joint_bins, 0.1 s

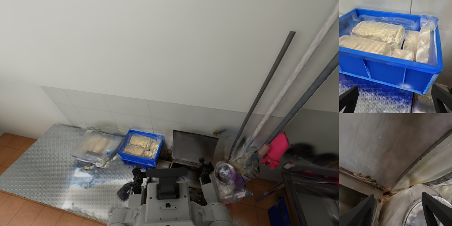R joints 24 -19 0 125 11 -54 -4, 456 -340 194, 77 -31 -56, 3 -86 51, 59. L joints -30 3 3 -126 4 26 1, 451 238 206, 94 -2 -34, -2 -100 1, 89. Camera -94 -22 1424, 70 0 -71, -4 -100 -3

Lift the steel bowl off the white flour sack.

126 140 122 127 159 128 153 169 128 128 128 128 128 128 128 252
